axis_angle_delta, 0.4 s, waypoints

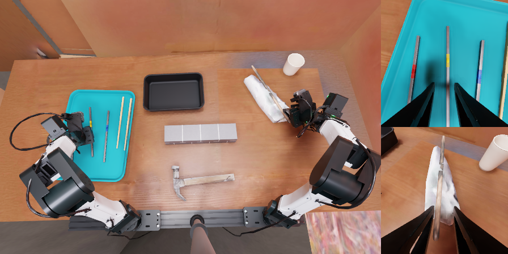R 407 -375 84, 64 28 -71, 42 -91 2, 35. L 344 471 41, 50 10 -86, 18 -98 -1, 36. Camera 30 30 913, 35 0 -94, -3 -100 -1

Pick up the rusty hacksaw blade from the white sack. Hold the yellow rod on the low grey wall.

right position: -0.9 0.8 -2.4; rotation: 0.56 0.80 -0.22 2.7; gripper: 3.5
left position: -1.1 -0.9 -2.3; rotation: -0.66 0.75 0.00 2.3; gripper: 3.5
